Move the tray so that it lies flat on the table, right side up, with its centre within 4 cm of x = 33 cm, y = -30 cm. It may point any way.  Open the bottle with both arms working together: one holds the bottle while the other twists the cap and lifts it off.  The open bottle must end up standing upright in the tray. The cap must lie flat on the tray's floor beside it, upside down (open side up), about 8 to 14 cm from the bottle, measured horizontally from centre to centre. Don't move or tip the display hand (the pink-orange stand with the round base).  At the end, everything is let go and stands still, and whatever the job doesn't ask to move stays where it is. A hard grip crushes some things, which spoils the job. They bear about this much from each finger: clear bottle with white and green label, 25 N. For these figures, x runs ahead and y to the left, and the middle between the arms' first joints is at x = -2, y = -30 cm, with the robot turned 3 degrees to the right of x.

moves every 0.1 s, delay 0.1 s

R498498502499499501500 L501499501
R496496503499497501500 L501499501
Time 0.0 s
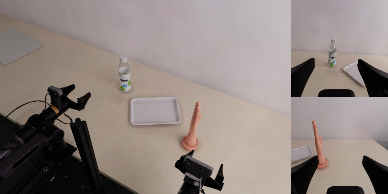C544 R552691374552516584585500447100 L427684457560495580580493440100

R491492507497494503495 L503497504499500501500
R487487511495491504495 L505494506
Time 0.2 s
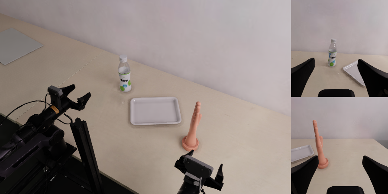C544 R552691374551517584586501448099 L427684457560496580580493440100

R483482516493487505492 L507491509498500502500
R479479519491485506494 L508485510
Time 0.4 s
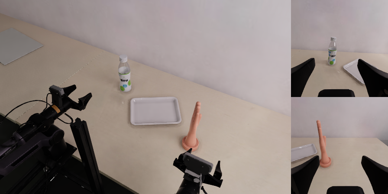C544 R550689376546521586588502453094 L428685458560499580580493440100

R476477524490483506491 L510484514499500502500
R473476527488482507493 L512483517499500502500
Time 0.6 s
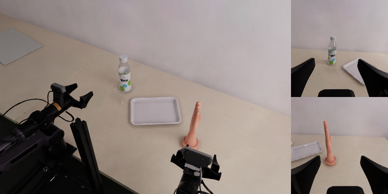C544 R546686379537527589592503461089 L430684460560502580580493440100

R470476531487482506490 L515485521499500502500
R468477534486482506493 L516486524499500502500
